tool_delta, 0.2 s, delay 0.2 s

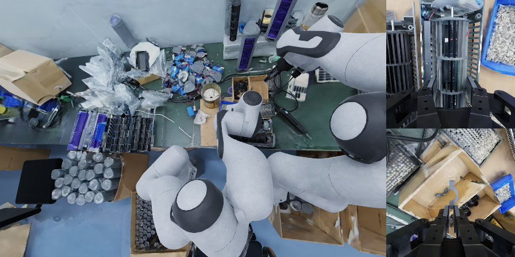R 280 769 452, -39 92 -4, -65 -31 -69, 6. L 127 860 236, -2 100 0, 11 1 99, 39. Camera 939, -17 96 23, 98 17 0

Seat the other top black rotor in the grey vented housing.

R500500500500500500494 L501501501500499502461
